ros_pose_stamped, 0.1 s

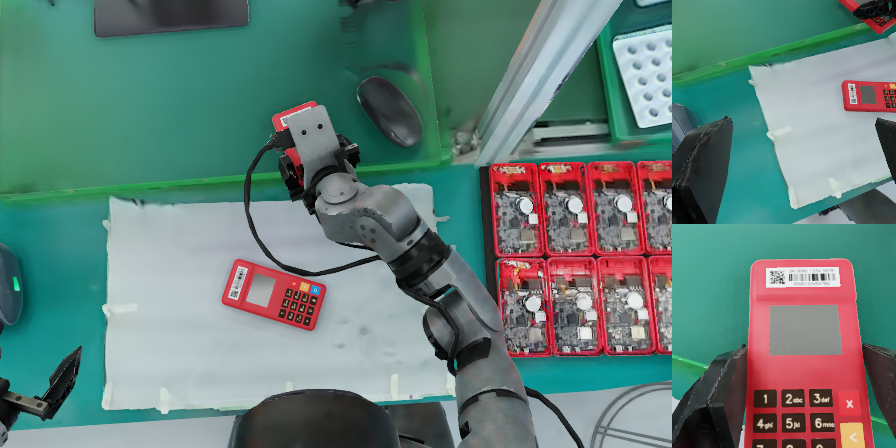R 403 8 55, 67 22 -71, 32 -95 1, 63. L 160 285 238, 74 -29 -61, -34 -94 5, 80. Camera 98 -5 939, 22 -1 -97, -7 -100 0
right_pose: {position: {x: 0.4032, y: 0.0076, z: 0.0553}, orientation: {x: -0.913, y: -0.150, z: -0.375, w: 0.057}}
right_gripper: {position: 0.0634}
left_pose: {position: {x: 0.1598, y: 0.2846, z: 0.2376}, orientation: {x: 0.886, y: -0.144, z: 0.431, w: 0.096}}
left_gripper: {position: 0.0798}

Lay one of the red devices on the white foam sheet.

right_pose: {position: {x: 0.4052, y: 0.0065, z: 0.0763}, orientation: {x: -0.911, y: -0.146, z: -0.381, w: 0.059}}
right_gripper: {position: 0.0438}
